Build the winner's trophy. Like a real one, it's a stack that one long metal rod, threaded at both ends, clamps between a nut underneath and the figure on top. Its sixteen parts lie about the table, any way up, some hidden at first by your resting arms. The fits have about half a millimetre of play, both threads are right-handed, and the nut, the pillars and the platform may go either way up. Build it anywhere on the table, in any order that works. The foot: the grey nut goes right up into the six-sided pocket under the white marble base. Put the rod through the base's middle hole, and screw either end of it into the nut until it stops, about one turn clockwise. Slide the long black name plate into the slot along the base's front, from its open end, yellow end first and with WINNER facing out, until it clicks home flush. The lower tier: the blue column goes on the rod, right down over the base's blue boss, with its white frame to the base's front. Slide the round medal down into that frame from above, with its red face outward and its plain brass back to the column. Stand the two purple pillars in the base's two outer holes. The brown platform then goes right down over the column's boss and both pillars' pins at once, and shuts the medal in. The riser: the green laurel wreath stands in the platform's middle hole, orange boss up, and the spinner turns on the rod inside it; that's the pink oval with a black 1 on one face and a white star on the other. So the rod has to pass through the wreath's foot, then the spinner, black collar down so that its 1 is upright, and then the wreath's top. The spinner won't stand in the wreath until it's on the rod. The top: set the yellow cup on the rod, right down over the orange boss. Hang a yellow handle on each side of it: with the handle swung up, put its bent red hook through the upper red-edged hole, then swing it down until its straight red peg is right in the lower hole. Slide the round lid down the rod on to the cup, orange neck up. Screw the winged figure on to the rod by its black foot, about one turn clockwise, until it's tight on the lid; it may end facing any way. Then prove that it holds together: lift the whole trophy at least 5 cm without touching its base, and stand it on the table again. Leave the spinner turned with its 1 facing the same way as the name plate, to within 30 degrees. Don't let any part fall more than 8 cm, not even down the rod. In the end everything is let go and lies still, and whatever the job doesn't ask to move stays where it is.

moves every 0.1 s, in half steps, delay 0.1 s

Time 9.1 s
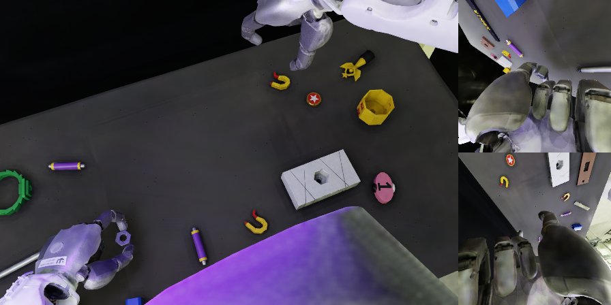C568 R520629347503600500571498430058e604563291 L455683284545586523455500589024e405595198

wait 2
L500500509501502503490e502502505
L500506529502508505490e503510521
L501512555503514508490e510520542
L507514580504516511490e517530558
L519514599505518509490e525540571
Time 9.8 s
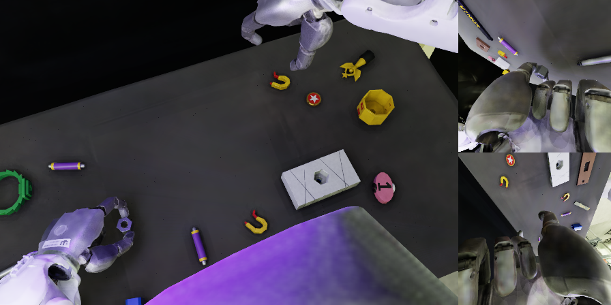C568 R520629347503600500571498430058e604563291 L455685296541589521463495593024e408599206

L531512606504518506490e536550576
L541512609501514503490e546556574
L548512603499510497490e554560571
L552514588498508495490e558558561
L552516570495504491490e558552551
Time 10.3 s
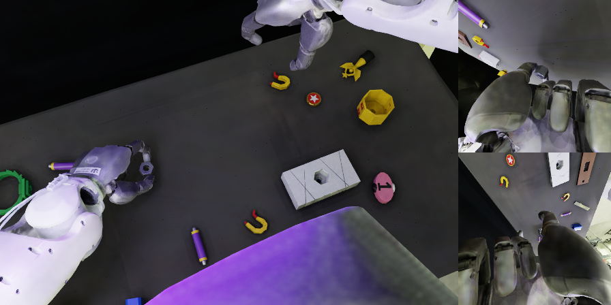C568 R520629347503600500571498430058e604563291 L464688323542589517474494596024e418612223

L547516552494502489490e552544539
L537514534493500490490e543534526
L525510518496500494490e526520514
L511504505e511508505
hold
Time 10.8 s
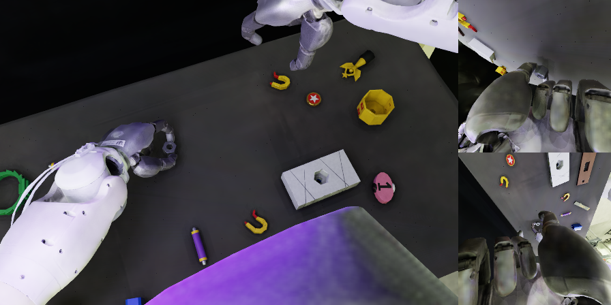C568 R520629347503600500571498430058e604563291 L472691331548587513474500597024e428620230

hold
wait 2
L502502501499498502490
L502506501501498503490
L500508500503498503490
L500508500
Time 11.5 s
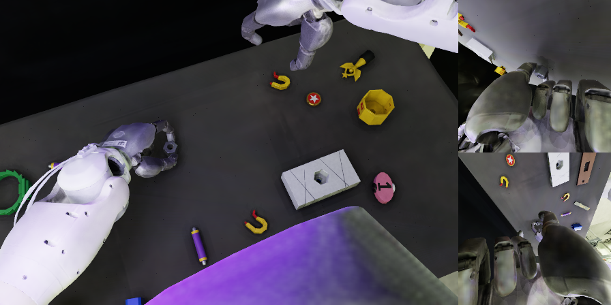C568 R520629347503600500571498430058e604563291 L472692331547587515473498596024e428620230

L500506500501498503490
L500506500502496505490
L502508501502496505490
L500508500
L500506500
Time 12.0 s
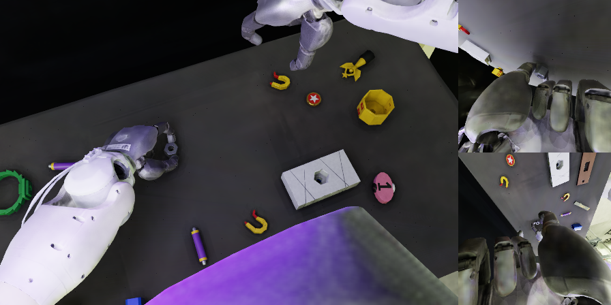C568 R520629347503600500571498430058e604563291 L472694331544588517471496596024e428621230

L500504500
L502504501
L499504502
hold
hold
